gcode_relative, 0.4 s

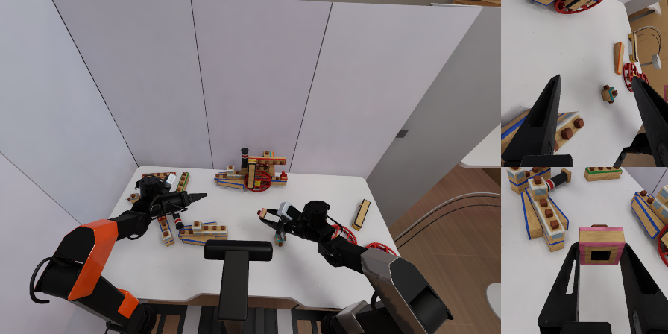R 271 -73 194, 45 85 -27, 89 -41 17, 30. L 349 159 175, 54 -77 -34, -28 -54 79, 59. Camera -100 -13 808, 70 -1 -72, 3 -100 4

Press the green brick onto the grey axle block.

T1 G91 G1 X-5.5 Y-45.3 Z-4.2 A-3.4 B4.6 C-9.7 S0.0
T2 G91 G1 X36.0 Y27.9 Z-20.0 A9.7 B-0.3 C5.1 S59.7
